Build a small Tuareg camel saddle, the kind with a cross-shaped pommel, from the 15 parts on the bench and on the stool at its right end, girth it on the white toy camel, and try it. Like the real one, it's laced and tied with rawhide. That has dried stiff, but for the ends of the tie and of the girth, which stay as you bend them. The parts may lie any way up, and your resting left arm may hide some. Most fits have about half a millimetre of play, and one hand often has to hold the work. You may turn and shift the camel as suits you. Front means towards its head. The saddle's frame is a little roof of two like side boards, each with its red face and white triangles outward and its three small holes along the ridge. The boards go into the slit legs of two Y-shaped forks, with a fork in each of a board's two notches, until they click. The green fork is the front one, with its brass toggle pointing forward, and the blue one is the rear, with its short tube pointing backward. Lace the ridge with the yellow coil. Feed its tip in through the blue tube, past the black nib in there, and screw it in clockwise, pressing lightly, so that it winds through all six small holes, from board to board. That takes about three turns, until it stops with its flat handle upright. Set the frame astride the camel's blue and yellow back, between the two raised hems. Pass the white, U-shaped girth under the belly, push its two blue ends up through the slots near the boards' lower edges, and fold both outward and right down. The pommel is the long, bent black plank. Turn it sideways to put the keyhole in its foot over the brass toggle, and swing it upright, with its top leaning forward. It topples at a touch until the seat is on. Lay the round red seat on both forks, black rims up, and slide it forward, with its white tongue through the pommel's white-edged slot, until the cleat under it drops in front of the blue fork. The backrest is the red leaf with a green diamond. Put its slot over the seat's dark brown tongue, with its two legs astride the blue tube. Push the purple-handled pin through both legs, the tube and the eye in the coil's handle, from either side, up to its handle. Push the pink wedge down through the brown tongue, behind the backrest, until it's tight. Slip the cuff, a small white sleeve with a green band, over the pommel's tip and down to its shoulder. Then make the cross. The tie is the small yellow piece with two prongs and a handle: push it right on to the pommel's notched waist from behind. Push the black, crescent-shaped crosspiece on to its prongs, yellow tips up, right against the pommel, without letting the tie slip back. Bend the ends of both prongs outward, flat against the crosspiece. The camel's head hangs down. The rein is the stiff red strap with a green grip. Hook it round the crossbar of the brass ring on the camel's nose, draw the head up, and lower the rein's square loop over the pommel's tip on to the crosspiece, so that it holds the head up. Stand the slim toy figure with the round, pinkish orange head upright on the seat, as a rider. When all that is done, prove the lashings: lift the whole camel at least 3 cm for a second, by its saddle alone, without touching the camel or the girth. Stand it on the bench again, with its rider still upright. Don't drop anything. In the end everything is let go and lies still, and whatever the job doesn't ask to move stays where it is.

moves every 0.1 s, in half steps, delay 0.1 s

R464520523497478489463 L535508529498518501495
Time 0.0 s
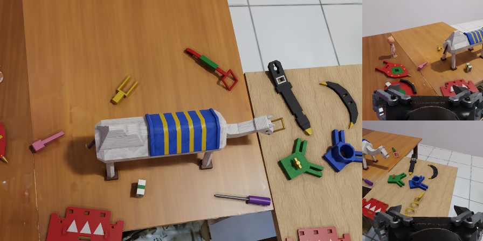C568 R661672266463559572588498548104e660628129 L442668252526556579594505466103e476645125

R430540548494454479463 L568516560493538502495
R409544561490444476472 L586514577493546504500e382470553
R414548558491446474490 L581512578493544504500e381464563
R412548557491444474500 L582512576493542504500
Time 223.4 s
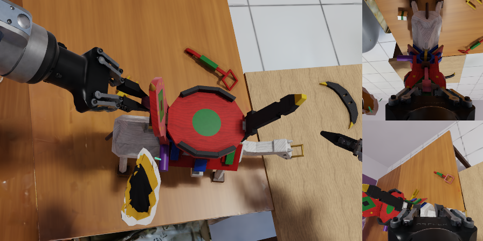C568 R583656309437556555572568513028e695601203 L510651314576565498505498600017e437575231

L502506501
L500504500
hold
L500504500
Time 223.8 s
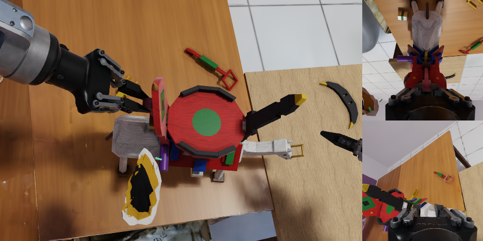C568 R583656309437556555572568513028e695601203 L510651313576565497505498600017e437575231

L501504498
L499504498e502486501
L499502496e502486501
L501500498
hold
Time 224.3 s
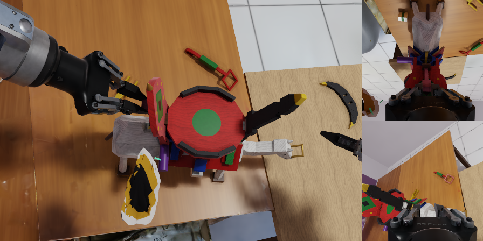C568 R583656309437556555572568513028e695601203 L510652313576565497505498600017e438573232

L504504499499500502490
L506508500
L506508500499500502490
L504510499499500504490
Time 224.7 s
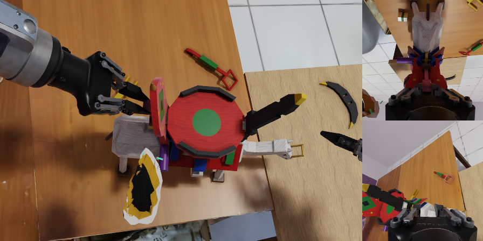C568 R583656309437556555572568513028e695601203 L510653313575566497505499600017e438573232

L504512499
L504510499
L504510499501500502490
L504512499
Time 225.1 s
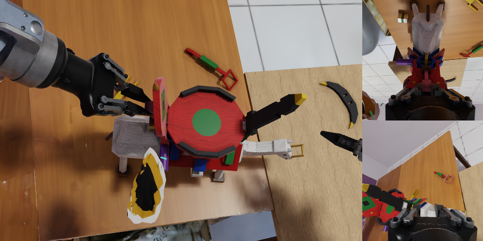C568 R583656309437556555572568513028e695601203 L511655314574568498504499600017e439573233

L505510497
L504510499499500504490e507490506
L507512498e507488506
L505512497
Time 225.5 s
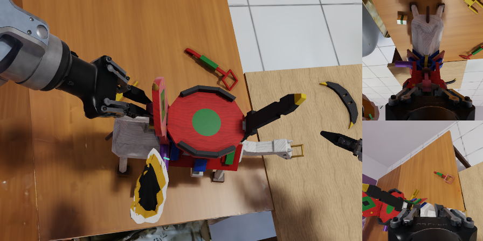C568 R583656309437556555572568513028e695601203 L512656314572569498504499600017e439573233

L500500500
hold
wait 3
L500502500500500500514
L500502500500500500514
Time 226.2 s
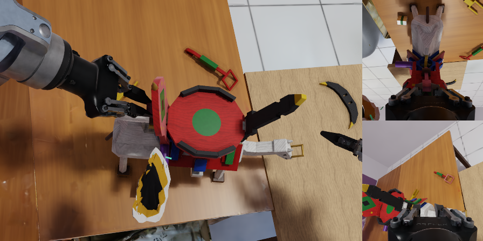C568 R583656309437556555572568513028e695601203 L512656314572569497505499600018e440572233

L500500500500500500512
hold
hold
hold
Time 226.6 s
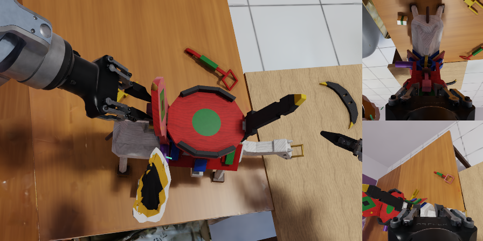C568 R583656309437556555572568513028e695601203 L512656314572569497505499600030e439571233

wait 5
L492480500
L485460500
L489464503
L499482504
hold
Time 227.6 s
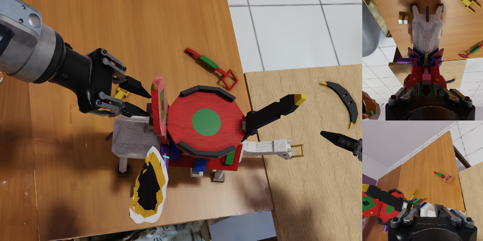C568 R583656309437556555572568513028e695601203 L510652314572569497504499600030e439570232

hold
L502498501506494493469
L502498501510488488469
L500500494512486487480
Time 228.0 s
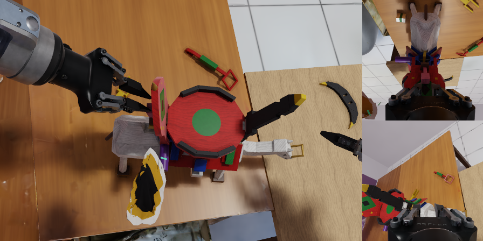C568 R583656309437556555572568513028e695601203 L509651314575566504500495600001e436571229

L506500493512488487500
L506500493507494492500
L504500493
L504498499
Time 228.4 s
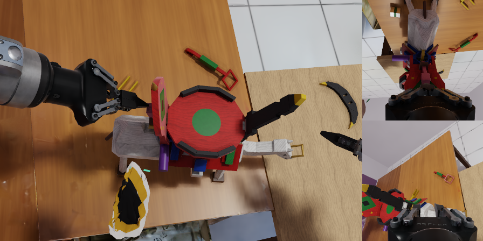C568 R583656309437556555572568513028e695601203 L510651313578562511494490599000e432573223

hold
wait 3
L502504501
L502508501
L502508499
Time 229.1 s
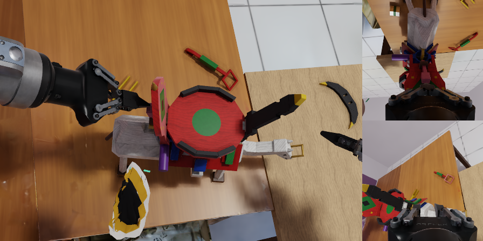C568 R583656309437556555572568513028e695601203 L510652313578561511494490599000e432573223

L502510499
L502512501
L501512498
L500512500
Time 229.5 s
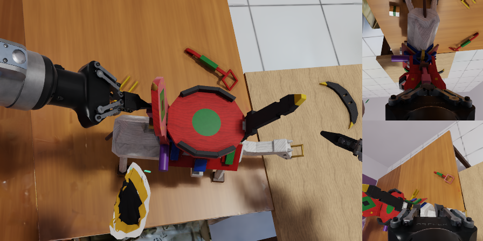C568 R583656309437556555572568513028e695601203 L511653314578561511494490599000e432573224

L501514498
L501514498
L499516496
L499518496
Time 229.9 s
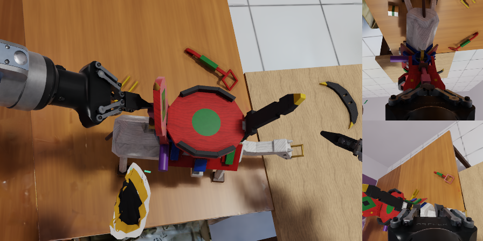C568 R583656309437556555572568513028e695601203 L511653314579561512494489599000e433574224

L499518496
L499522496
L502526494
L500500500500500500500
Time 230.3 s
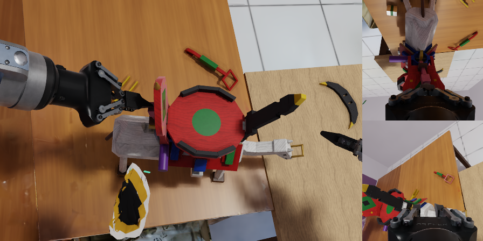C568 R583656309437556555572568513028e695601203 L511653315579560512493488599000e433574224

L500500500
hold
L501504498
L476486495
L453470490
L450490477501484504540
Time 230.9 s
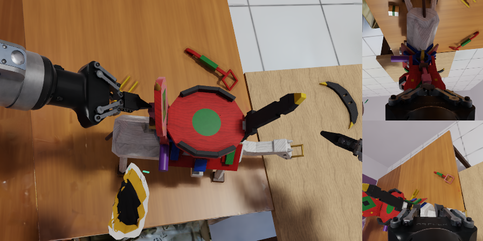C568 R583656309437556555572568513028e695601203 L508651313579560511494489599000e431574220

L468522461500470508540
L498564435494464513532
L516582432493460517512
L525592428491458518500
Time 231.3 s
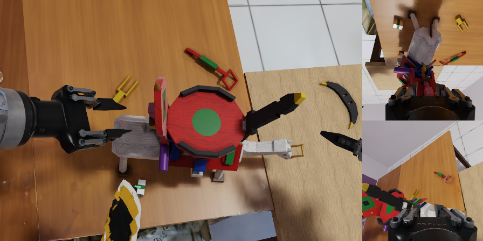C568 R583656309437556555572568513028e695601203 L502661306566568532467488594039e424574207

L526596433491456518500
L526598439489454517500
L524600440484452518500
L524594449481450515500
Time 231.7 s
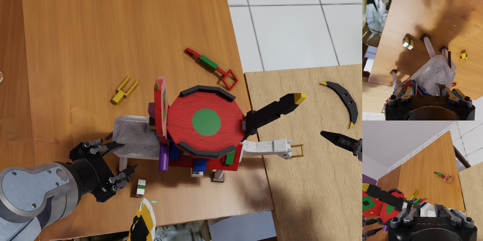C568 R583656309437556555572568513028e695601203 L503680298540579547436487576039e423578203

L525588457480450513500e520540566
L524578469478452510500e529546577
L524572476475452507500
L520560487474450505500
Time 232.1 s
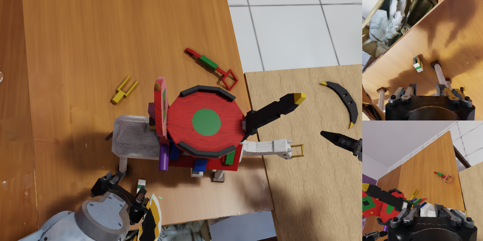C568 R583656309437556555572568513028e695601203 L507697291516589544413492548039e428585216

L515550498472450502500
L512540508471454500500
L511532514469456499500
L504516516484474499500
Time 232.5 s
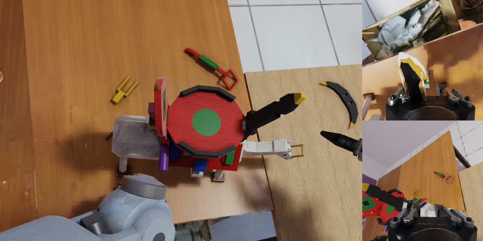C568 R583656309437556555572568513028e695601203 L510706289503597525401499517039e436590229

L500504515498492499500
L495504503
hold
hold
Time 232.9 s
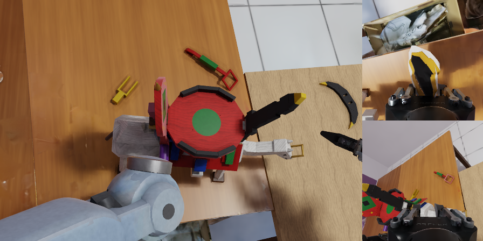C568 R583656309437556555572568513028e695601203 L510706291502597524401499513039e439592233

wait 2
L499522502500500500494
L500544506502500501494
L501550504499500502495
L499542502
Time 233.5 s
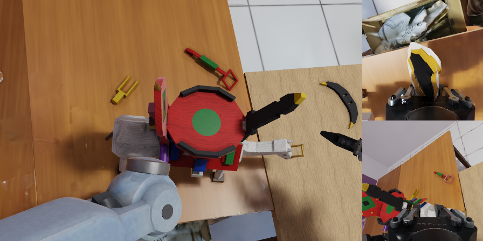C568 R583656309437556555572568513028e695601203 L510713292502597525401499513033e440594234

L499522504500500500466
L498510499500500500467
L499502498500500500478
L499502498499500502486
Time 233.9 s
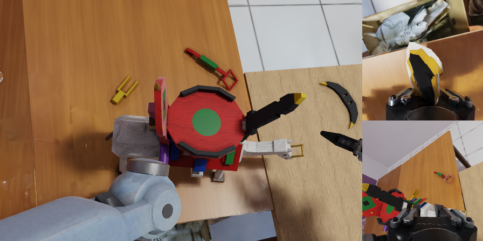C568 R583656309437556555572568513028e695601203 L510715293503597525401499513015e441596235

L499502498499500502486
L499502498498500499486
L495488494
L490474493
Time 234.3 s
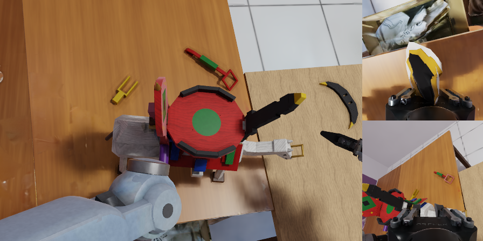C568 R583656309437556555572568513028e695601203 L510715292503597524401499513015e440594234

L481446492
L478426491
L488446499
L501474504
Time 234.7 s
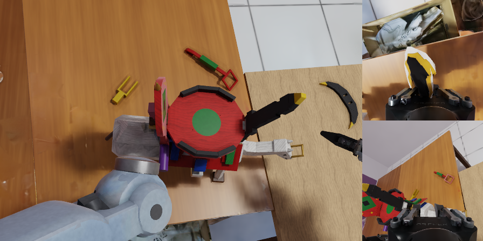C568 R583656309437556555572568513028e695601203 L505705291502597524401499513015e437590230

L503494503
L501496504
L501496504
L501496504
L501496504
L501496502
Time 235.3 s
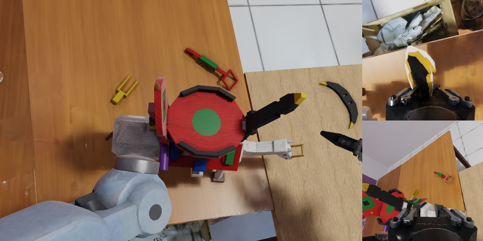C568 R583656309437556555572568513028e695601203 L506704291503597524401499513015e435589229

hold
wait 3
L507456490513506491490
L512412481524512482490
L512390472532514476490
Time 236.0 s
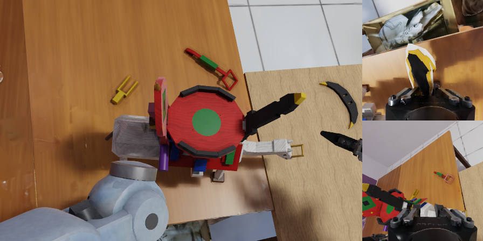C568 R583656309437556555572568513028e695601203 L506696290509594532402503517015e431587220

L515388469536516475490
L513390464543516475490
L511390464549514475490
L511402462550510477490
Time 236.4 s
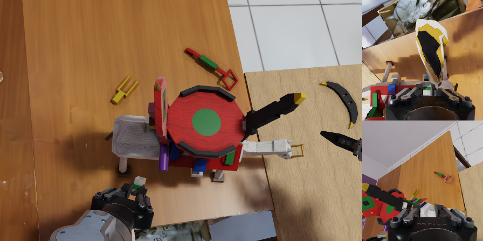C568 R583656309437556555572568513028e695601203 L508672286529576559406512531015e421584191

L513412464550508477490
L521422473552506480490
L520430481553502482490
L540436491552498486490
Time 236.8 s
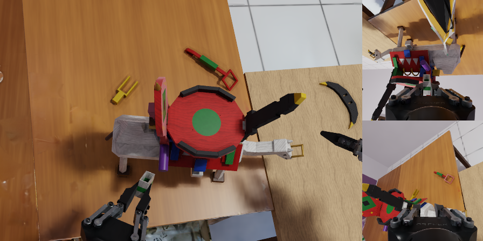C568 R583656309437556555572568513028e695601203 L511652284540540582409509540015e419583174

L549440502551494488490
L575446514548494493490
L580456526542488500490
L592458533536488504490e550608663
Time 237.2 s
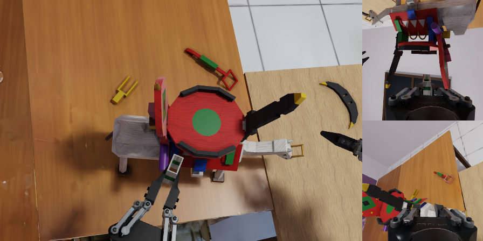C568 R583656309437556555572568513028e695601203 L522638288533505594406497533015e423592194

L594460540532488505490e567620632
L588464549527484508490
L593464552524484511490
L594464555521484513490e602600584
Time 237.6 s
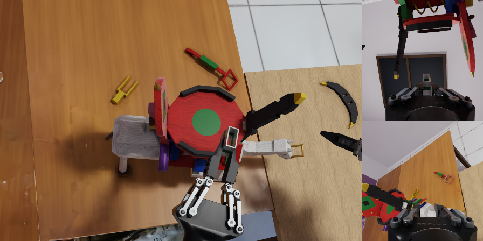C568 R583656309437556555572568513029e695601203 L541630298523488596404484521015e437611221

L592468556519484514490e603602560
L566480546511484512490
L552484536508488509490
L542488529506490508490e554552508
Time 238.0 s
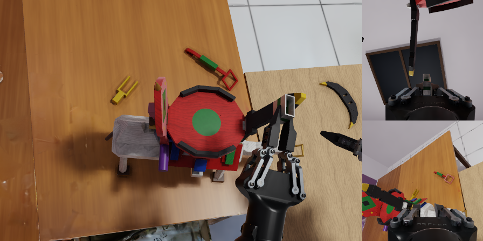C568 R583656309437556555572568513029e695601203 L556624307515480597404474510015e455626233

L542490529504492507490e550560494
L536496527502492507490
L538490528504492507490
L522494517503494505490e534528499
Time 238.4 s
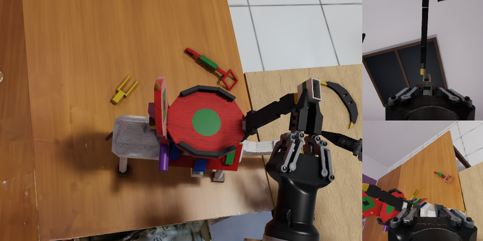C568 R583656309437556555572568513029e695601203 L564622312511478597405468504015e464634235

L507498506e512522489
L498508501
hold
hold
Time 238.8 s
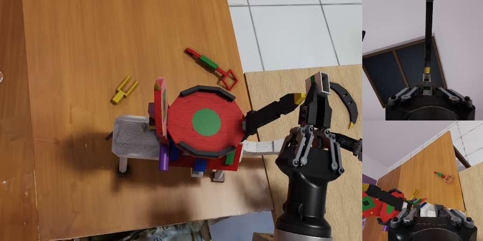C568 R583656309437556555572568513029e695601203 L565621313510477597405467502015e467637235

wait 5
L499504498
L497508497502500499490
L495512496503498497490e501524475
L493516496e502530471
L494514498
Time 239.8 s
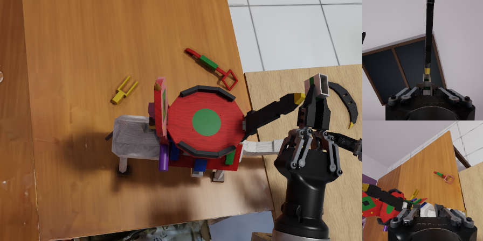C568 R583656309437556555572568513029e695601203 L565623312510475596405469501015e468639233

L496504501
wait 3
L498500499
L498498499498498499490
hold
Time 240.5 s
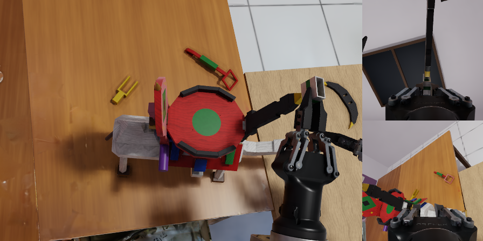C568 R583656309437556555572568513029e695601203 L564624312509476597405468501015e468641231

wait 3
L501502498
L500506500
L500506500
L500504500
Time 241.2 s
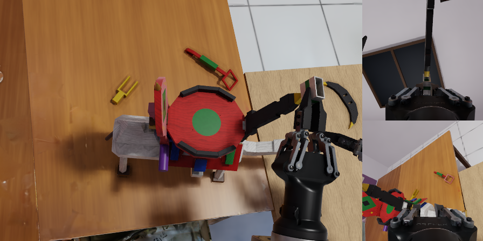C568 R583656309437556555572568513029e695601203 L564624312508476597405469501015e468641231

L502504501e500512485
L502504501e501514484
L498504501
hold
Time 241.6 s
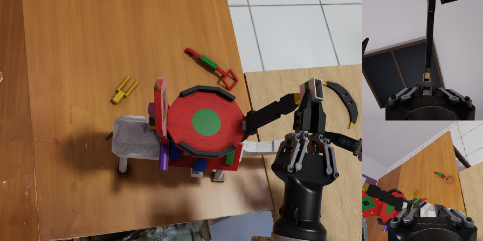C568 R583656309437556555572568513029e695601203 L564624312508477597405469501015e468642229

L498500501
L496500501
L498500499
L500500500
L500504500
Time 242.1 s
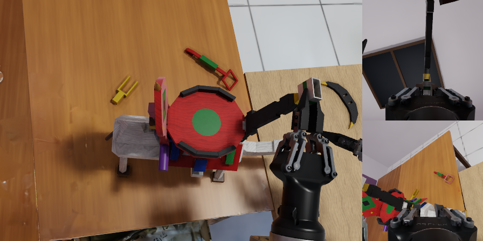C568 R583656309437556555572568513029e695601203 L564624312508477597405469501015e468642229

L498508499
L496512499
L496514499
L498512499
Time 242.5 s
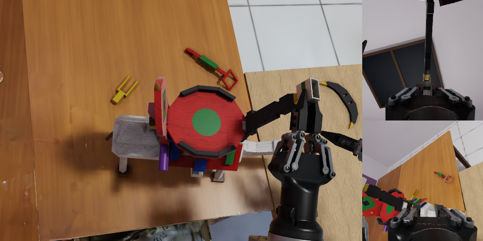C568 R583656309437556555572568513029e695601203 L563625312508476597405470500015e468643229

L500508500
L501504498
L502504499
L502504499
hold
